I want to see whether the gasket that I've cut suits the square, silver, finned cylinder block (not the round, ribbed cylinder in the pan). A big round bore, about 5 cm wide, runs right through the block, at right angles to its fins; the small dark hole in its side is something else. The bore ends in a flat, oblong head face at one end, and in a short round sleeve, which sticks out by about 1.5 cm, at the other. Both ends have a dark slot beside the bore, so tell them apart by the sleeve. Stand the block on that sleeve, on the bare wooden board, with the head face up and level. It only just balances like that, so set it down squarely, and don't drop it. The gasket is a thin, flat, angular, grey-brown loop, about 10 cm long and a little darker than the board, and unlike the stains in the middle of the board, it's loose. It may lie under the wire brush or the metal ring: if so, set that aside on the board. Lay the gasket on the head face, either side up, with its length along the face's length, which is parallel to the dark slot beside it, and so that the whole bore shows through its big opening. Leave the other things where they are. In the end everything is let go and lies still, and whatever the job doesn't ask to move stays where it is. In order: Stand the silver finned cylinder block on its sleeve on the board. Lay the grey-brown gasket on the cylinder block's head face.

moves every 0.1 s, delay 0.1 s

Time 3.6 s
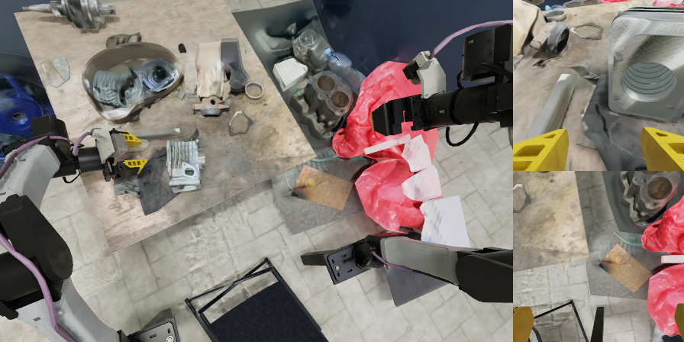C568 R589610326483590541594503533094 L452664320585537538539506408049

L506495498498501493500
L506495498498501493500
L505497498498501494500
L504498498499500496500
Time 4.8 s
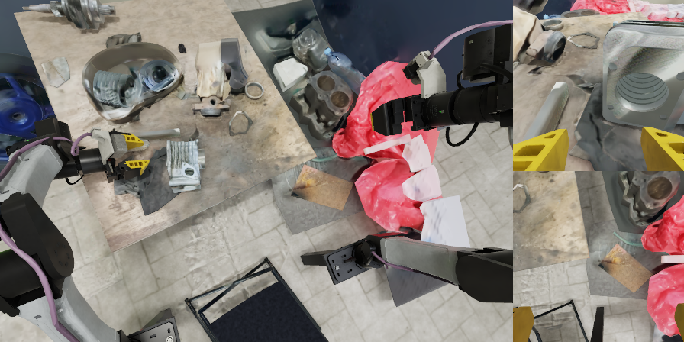C568 R589610326483590541594503533094 L453663319587532537539502408049

hold
L507499502501502500493
L514501503501504500493
L520502504501505499492
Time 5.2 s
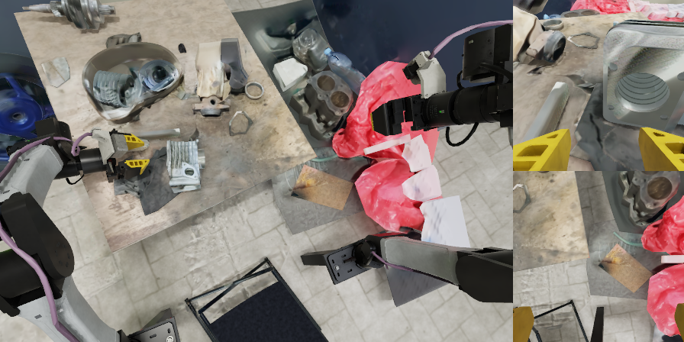C568 R589610326483590541594503533094 L454664319587532537538502408044

L522503506501505499500
L520504507502505498495
L518506508501504498500
L517507508501504498500
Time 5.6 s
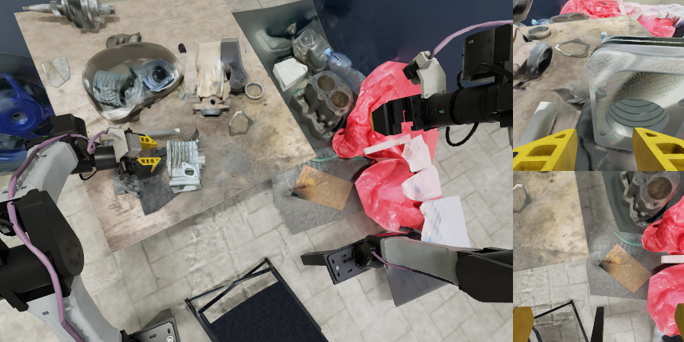C568 R589610326483590541594503533094 L462664320590531532532503405036

L516507508501504499500
L510505507501503499500
L508504507
L507505506501502499500
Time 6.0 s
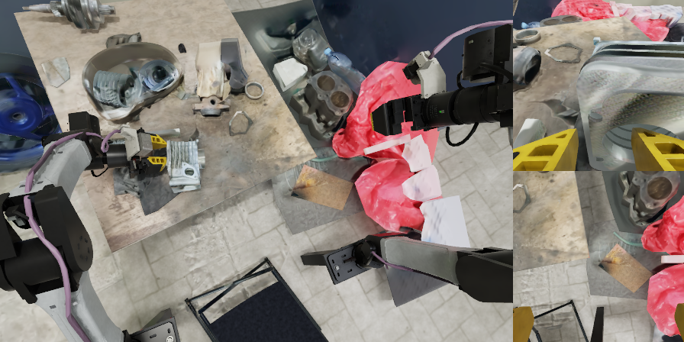C568 R589610326483590541594503533094 L467665321591530528528503404036

L508505506
L506505505
L508505505500503499495
L510505504500503499495
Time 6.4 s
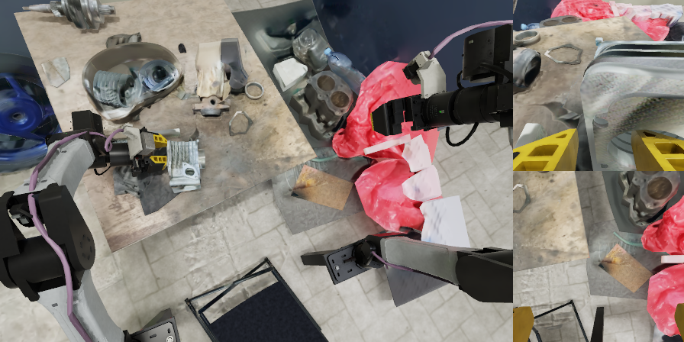C568 R589610326483590541594503533094 L468666322591530527527504404035

L512506504500504499500
L512505502499504499500
L511504501499503499500
L509503500499502498500
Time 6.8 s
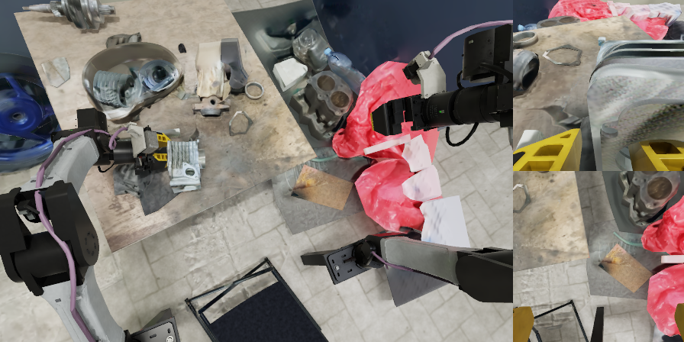C568 R589610326483590541594503533094 L470667324592530526525505403031

L506502499
L505502499
L505502498
L505502498498501498500
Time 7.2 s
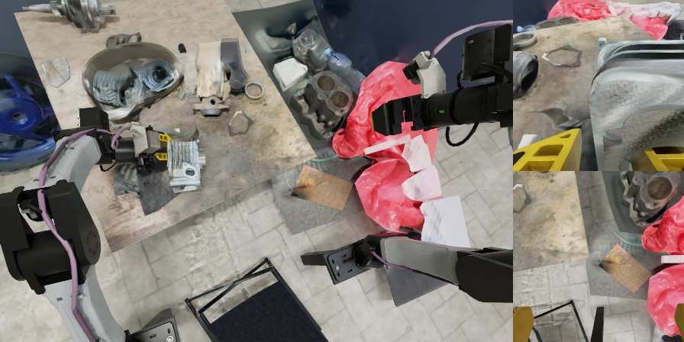C568 R589610326483590541594503533094 L471667324592530525525506403031

L505502498498501498500
L505502498
L504502498
L502501499
hold
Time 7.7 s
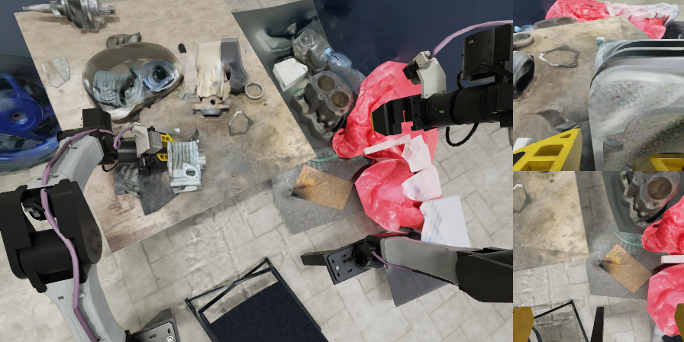C568 R589610326483590541594503533094 L472668324592530524524505403031

hold
hold
hold
hold
L500499499500500500470
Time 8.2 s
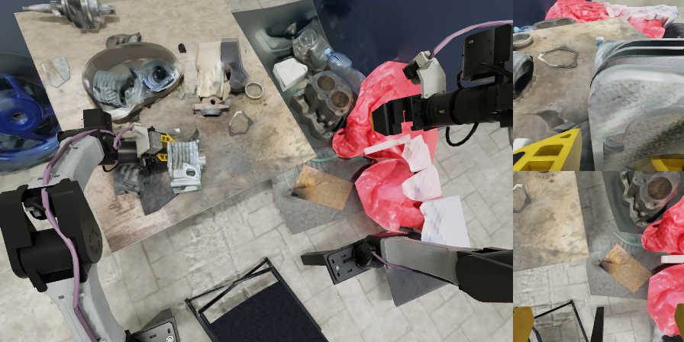C568 R589610326483590541594503533094 L472668324593529524524504403031

L500499498500500500470
L498500499501500501482
L498500499501500501482
L498499498501500501482
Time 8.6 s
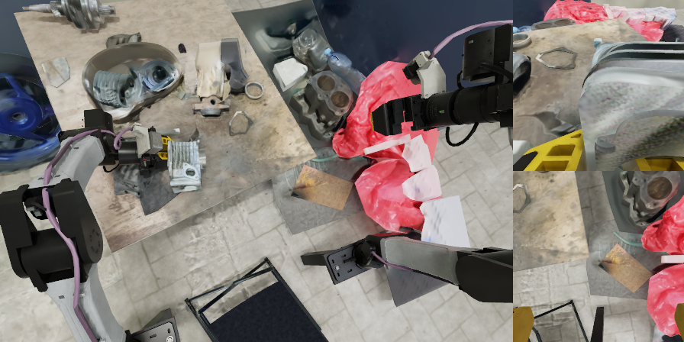C568 R589610326483590541594503533094 L472667323593529523524503403019

L498500498
L498484498
L498469498
L499457497500501503490
L500446498501501505490
L503442498502503509490
L504438498502505512490
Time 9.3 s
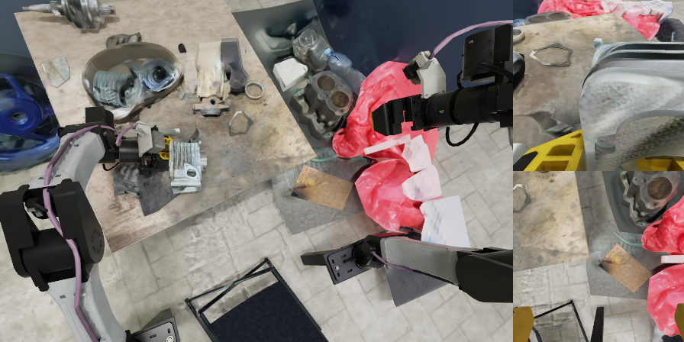C568 R589610326483590541594503533094 L473667323592535520521502402019

L507437497503507515490
L509437495503508516490
L512444492503508516490
L513450489501508516490
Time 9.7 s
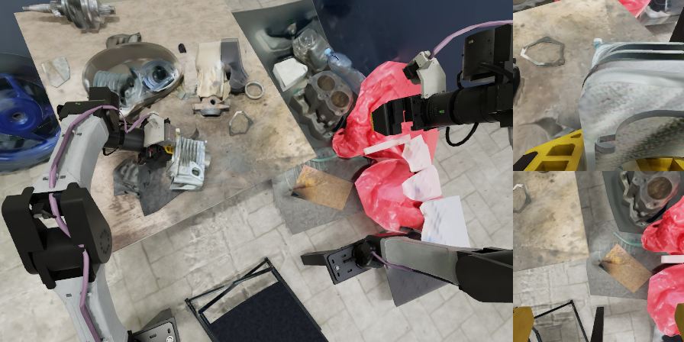C568 R589610326483590541594503533094 L476661324584554512510506401019

L515456488502508517490
L515459489502507518490
L515466490503507518490
L514469490503507519490
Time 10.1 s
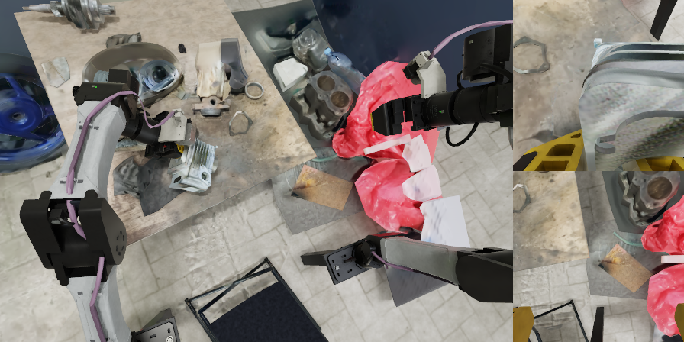C568 R589610326483590541594503533094 L482657322571571503496508400019

L514472491504506519490
L513477492505506520490
L511481492505506520490
L510482494506506521490
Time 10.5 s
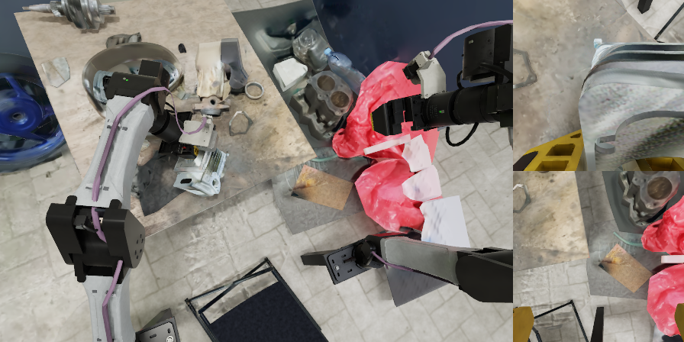C568 R589610326483590541594503533094 L490656320554584497481509402019

L508482496508505521490
L507482497509505522490
L505482498510505523490
L504480500512506523490
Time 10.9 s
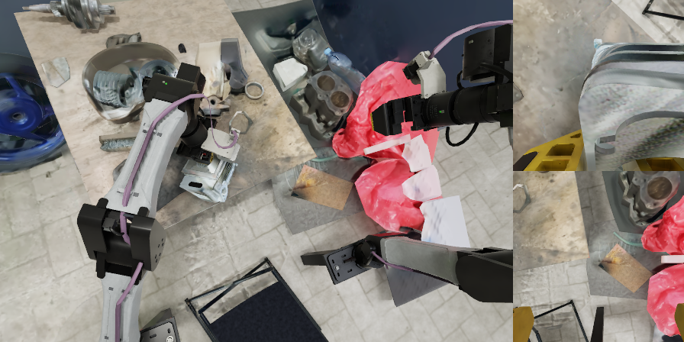C568 R589610326483590541594503533094 L497658318535594495468507405019

L502480501513506523490
L499480502514505523490
L493479504512502518490
L491478506513502517490
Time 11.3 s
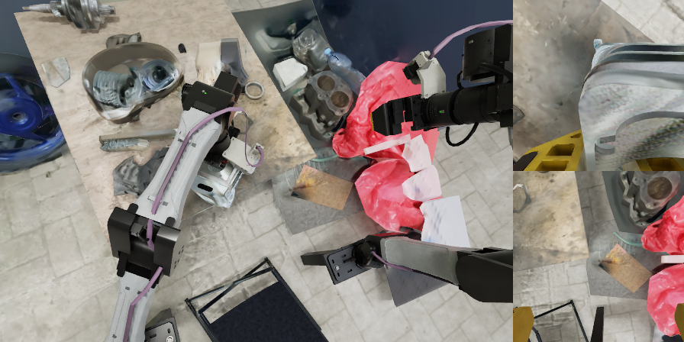C568 R589610326483590541594503533094 L504660316516599498456505410019

L489477508514502516490
L489477509515503517490
L486476511513501513490
L488476511513501513490
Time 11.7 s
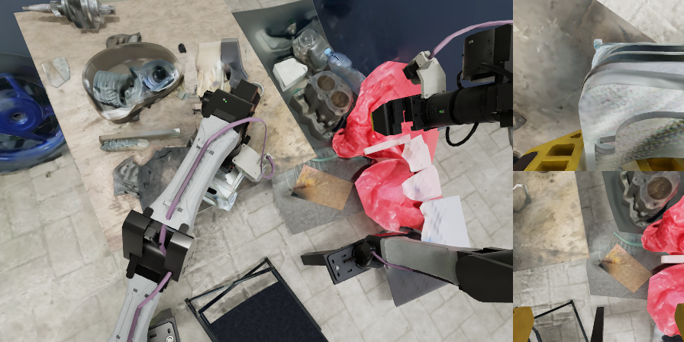C568 R589610326483590541594503533094 L506661314504600502451504413019

L489476511514502513490
L490476511515503515490
L491475511515503515490
L488475512514502512490
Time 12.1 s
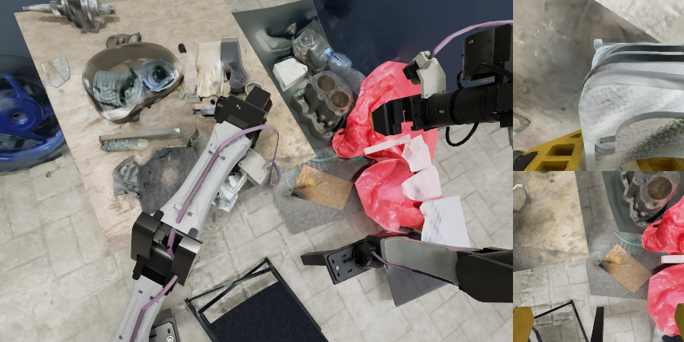C568 R589610326483590541594503533094 L509661314496600506447503415019

L484475513512500509490
L480475514511498508490
L480475514511498507490
L479475514511498507490
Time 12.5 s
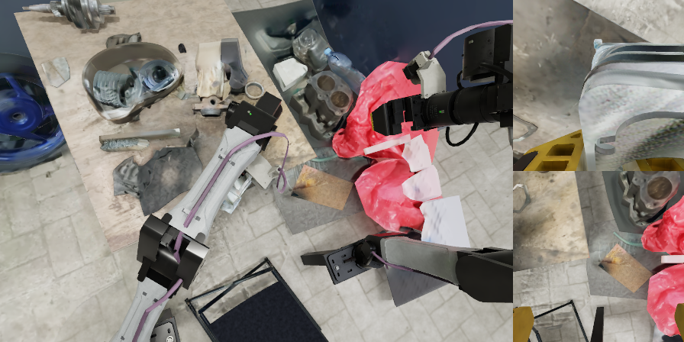C568 R589610326483590541594503533094 L511661313493599508444503417019

L480475514510498507490
L481474513510498506490
L484474511509499505490
L488477508508499504490
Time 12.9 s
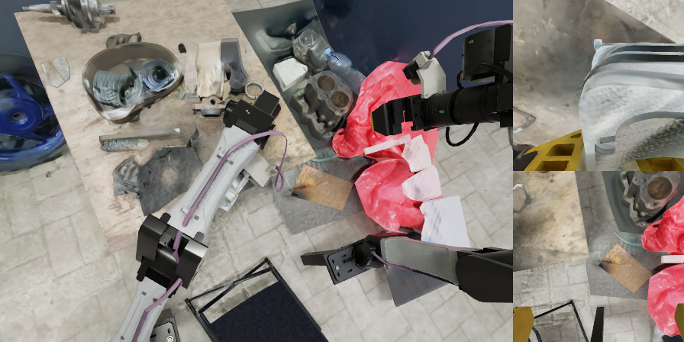C568 R589610326483590541594503533094 L508661315489599510445503417019

L494478505507500502490
L498480502505500500490
L500485501504501499490
L501493500
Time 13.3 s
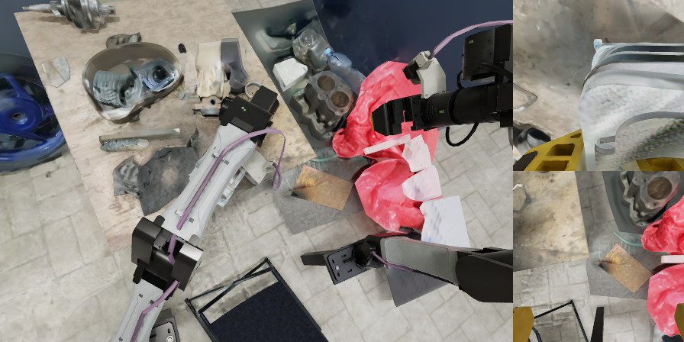C568 R589610326483590541594503533094 L506656316486598516446506416019

hold
L501508500
L501510500
L501509501
